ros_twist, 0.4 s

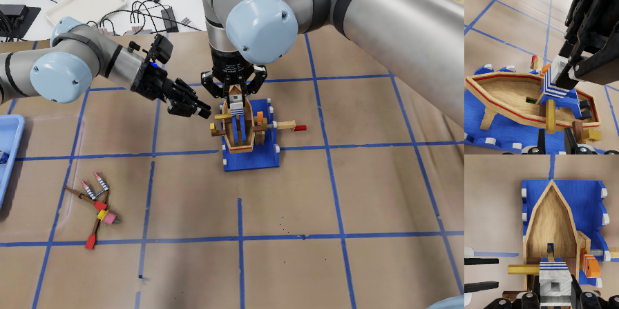R 596 -5 178, -9 -2 -100, 7 -100 1, 31. L 593 71 150, -20 -79 -58, -90 -9 43, 23. Camera 226 -16 698, 41 4 -91, -2 -100 -5

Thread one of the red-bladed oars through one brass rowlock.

right_twist: {linear: {x: 0.000, y: 0.000, z: 0.000}, angular: {x: 0.00, y: 0.00, z: 0.00}}
right_gripper: {position: 0.001}
left_twist: {linear: {x: -0.086, y: 0.201, z: -0.033}, angular: {x: 0.49, y: 0.57, z: 0.80}}
left_gripper: {position: 0.023}
